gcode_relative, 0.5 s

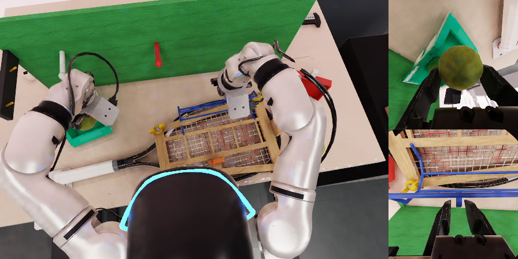R 356 -129 89, 18 1 -98, -10 99 -1, 25. L 320 263 100, -2 33 -94, -90 40 16, 59. Camera 59 -4 692, 31 -4 -95, -11 -99 0

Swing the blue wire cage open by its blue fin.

T1 G91 G1 X-2.4 Y-14.9 Z27.3 A6.3 B2.0 C-14.1 S31.8
T2 G91 G1 X0.0 Y0.0 Z0.0 A0.0 B0.0 C0.0 S48.1
